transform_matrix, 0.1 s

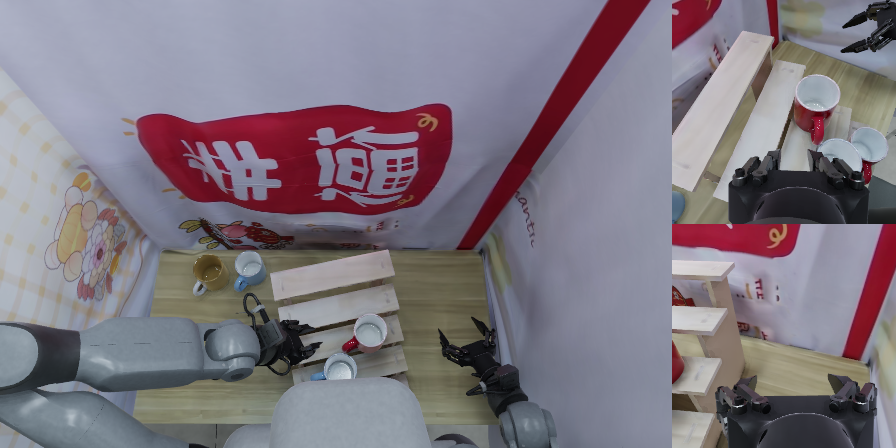R 302 -329 215, 79 22 -57, 27 -96 1, 89. L 276 14 301, 25 -50 -83, -90 -44 0, 36. Camera 62 -28 1397, 41 -2 -91, -5 -100 -1
right matrix: 0.548 0.275 0.790 0.302 0.168 -0.961 0.218 -0.329 0.819 0.014 -0.573 0.215; gripper: 0.089
left matrix: 0.359 -0.900 0.246 0.276 -0.747 -0.435 -0.502 0.014 0.559 -0.004 -0.829 0.301; gripper: 0.036

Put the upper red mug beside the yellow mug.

left matrix: 0.349 -0.905 0.242 0.268 -0.749 -0.425 -0.508 -0.010 0.563 -0.004 -0.827 0.302
